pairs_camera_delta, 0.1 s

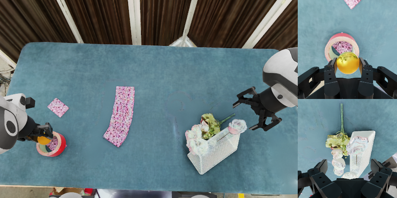R 338 64 688, -36 50 79, 51 81 -28, 85. L -395 143 712, 8 47 88, 98 -21 2, 43. Camera 846, 1 -35 -94

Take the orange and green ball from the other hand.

R: position x=+19 y=+4 z=+8 rotation rx=-0.5 ry=+1.0 rz=-1.6 | L: position x=-8 y=+12 z=+7 rotation rx=-2.0 ry=-1.4 rz=-1.0 grip=-40
